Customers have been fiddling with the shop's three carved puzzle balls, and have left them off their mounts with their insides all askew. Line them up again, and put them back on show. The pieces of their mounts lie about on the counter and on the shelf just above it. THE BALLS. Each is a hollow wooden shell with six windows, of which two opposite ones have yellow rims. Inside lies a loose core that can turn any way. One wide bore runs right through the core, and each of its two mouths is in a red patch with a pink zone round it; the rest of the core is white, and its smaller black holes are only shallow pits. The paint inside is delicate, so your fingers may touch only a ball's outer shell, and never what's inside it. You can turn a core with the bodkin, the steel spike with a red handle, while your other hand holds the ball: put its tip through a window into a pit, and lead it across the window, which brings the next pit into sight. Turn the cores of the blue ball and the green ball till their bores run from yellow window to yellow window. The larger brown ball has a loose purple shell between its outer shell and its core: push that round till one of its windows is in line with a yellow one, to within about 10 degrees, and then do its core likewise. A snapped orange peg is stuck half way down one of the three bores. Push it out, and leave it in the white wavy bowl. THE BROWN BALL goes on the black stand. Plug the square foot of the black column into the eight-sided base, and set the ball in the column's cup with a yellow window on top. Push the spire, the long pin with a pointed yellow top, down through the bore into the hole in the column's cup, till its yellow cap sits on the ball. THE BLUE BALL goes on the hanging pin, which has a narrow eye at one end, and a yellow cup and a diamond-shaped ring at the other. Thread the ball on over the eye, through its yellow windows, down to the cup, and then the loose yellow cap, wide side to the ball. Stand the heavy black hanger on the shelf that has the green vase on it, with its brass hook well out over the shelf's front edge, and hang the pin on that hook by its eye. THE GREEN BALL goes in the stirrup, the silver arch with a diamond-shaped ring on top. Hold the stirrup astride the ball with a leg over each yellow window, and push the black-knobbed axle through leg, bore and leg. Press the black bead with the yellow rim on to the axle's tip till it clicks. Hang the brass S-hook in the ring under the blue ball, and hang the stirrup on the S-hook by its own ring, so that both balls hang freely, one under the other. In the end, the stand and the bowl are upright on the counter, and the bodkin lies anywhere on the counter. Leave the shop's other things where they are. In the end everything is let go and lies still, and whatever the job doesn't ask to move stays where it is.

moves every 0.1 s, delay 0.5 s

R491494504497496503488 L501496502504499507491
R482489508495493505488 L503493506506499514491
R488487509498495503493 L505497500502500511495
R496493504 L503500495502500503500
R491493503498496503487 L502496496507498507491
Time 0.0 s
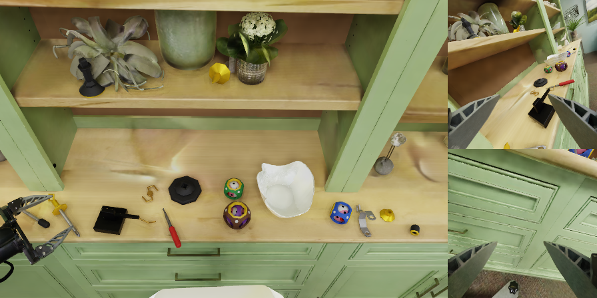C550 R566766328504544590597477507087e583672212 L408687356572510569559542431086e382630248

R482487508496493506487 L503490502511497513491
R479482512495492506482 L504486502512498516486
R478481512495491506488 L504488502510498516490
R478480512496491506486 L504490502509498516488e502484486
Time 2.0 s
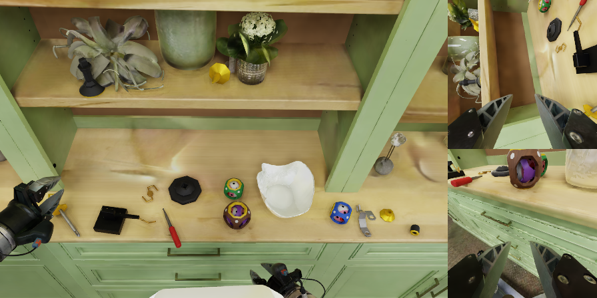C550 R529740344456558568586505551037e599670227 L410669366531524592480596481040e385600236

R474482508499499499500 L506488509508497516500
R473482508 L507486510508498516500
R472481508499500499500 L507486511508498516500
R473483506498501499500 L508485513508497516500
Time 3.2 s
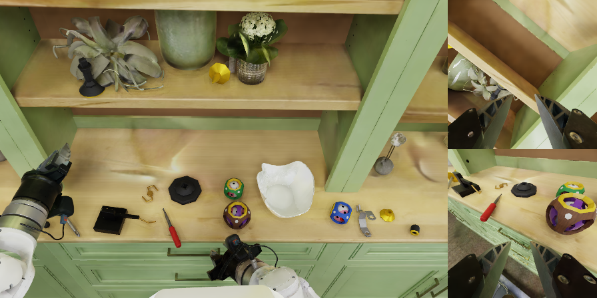C550 R501724350460566563586503551037e580685243 L413650380504503600418558502040e382609244

R473489506498502496500e483498543 L513475520509497516500
R476491507498502497500 L512475519509497514500
R480493506498501497500 L510481516507498511500
R484496504498501498500e484498519 L508483513506499509500
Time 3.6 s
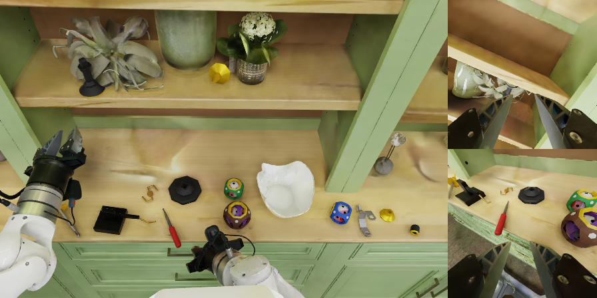C550 R491719351465570562588503547037e572688255 L418642387502492600406535504040e381621249

R491498503 L503490508504499505500e504516506
R494500503 L502493507502499503500e504515505
R494502503499501499500e501494516 L502495509502499503500
R494502503e502492521 L503494508502499503500
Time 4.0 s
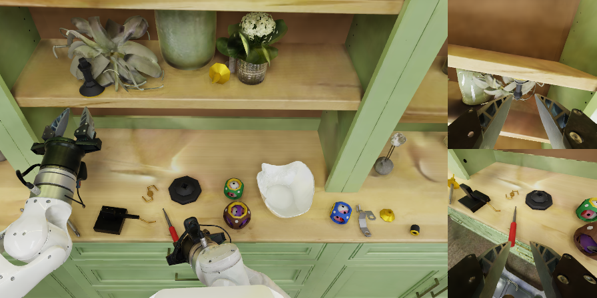C550 R481716353469574559590502544037e566688268 L424634394501482598401513504040e382633255

R497501505 L502495507
R498502504500501498500 L501495506502500502500
R497502503e502492517 L501496506502500502500
R495501501e507490521 L502498506501499502500
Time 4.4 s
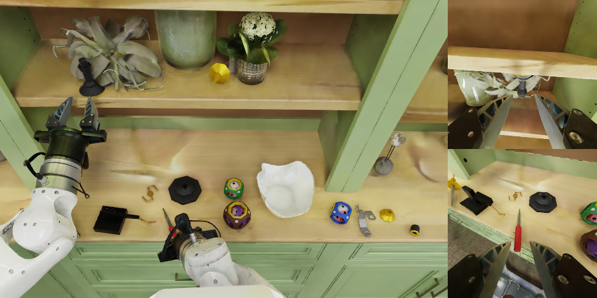C550 R477715353470575559590502543037e562687273 L425630398502478597400505503040e384639258

R499500505 L503496505
R499501503 L501497504501500501500
R500502501e503494511 L500499502
Re504494510
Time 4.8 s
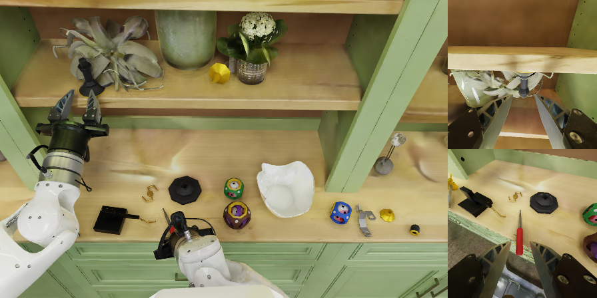C550 R475715354471576558591502542037e562685278 L426628401502476597400502502040e385642260

R502501502
hold
R501502501
hold
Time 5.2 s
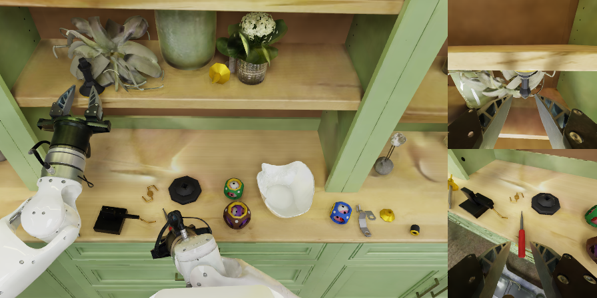C550 R474715355471576559590501543037e564683283 L426627402502475597400500502040e386643261

hold
hold
hold
R499508506 L499502509
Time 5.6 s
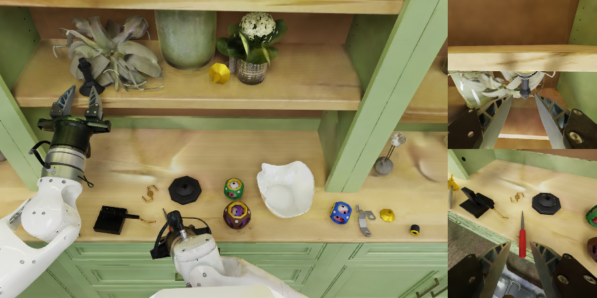C550 R474715355472576559590500543037e565682285 L426627402502475597400500502040e386643262

R497516511 L498504517
R499514508 L498504513
R499512507e505491514 L499502511
R497511508e505489516 L500501512
R500511510 L500500511
R499507506 L500500507
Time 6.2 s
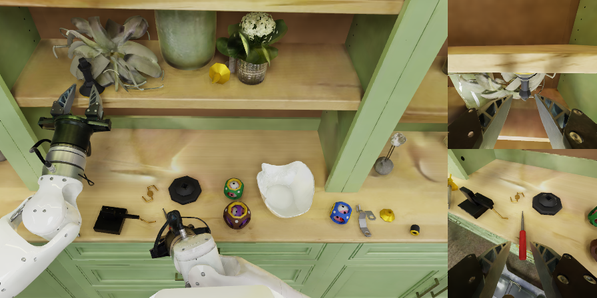C550 R473718357472576559590500543037e565681286 L426628405502475597400500502040e387645263

R499506505 L500500506
R498505505 L501500507
R498505504e501494508 L501499506
R498505504e501494509 L500498506
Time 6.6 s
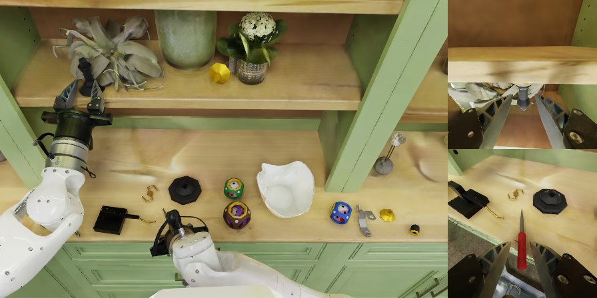C550 R472723360472576559591500543037e566679289 L426628410502475597400500502040e389648267

R499505505 L500498506
R500505504 L500499506
R499503503 L501500504
R499501501500500500471 L500500501500499500468
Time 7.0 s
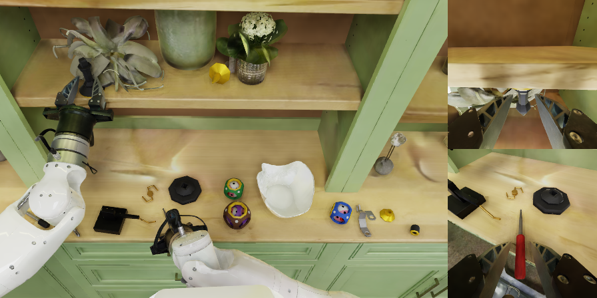C550 R472725362472576559591501542037e565678291 L426628412502475597400500502040e390649269

R499500500500500500471 L500500500500499500468
R499500499500500500484 L501501500500500500482
R500500499500500500492 L501501500500500500491
R500500499500500500492 L501501500499500500491
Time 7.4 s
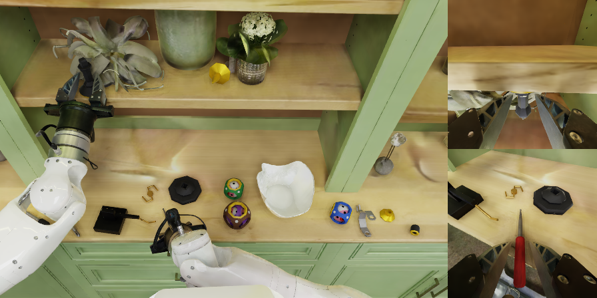C550 R471727364472576559591500542037e565677293 L426627414502475597400500502040e391650270

R500500499500500500492 L501501500499500500491
hold
hold
hold
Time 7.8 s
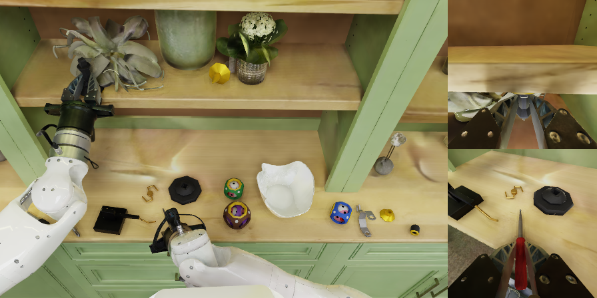C550 R471727364473576559591500542016e565677293 L425627414501474597400500501017e391650271

hold
R500490500 L501487498500502497490
R500479500 L503473496499505494490
R504472504504497499490 L506472493500508488490
R510470507509494497490 L506479490501509484490
R519475508512492495490 L508493490499510484490
R519478507512490494490e533480509 L508495490498511484490
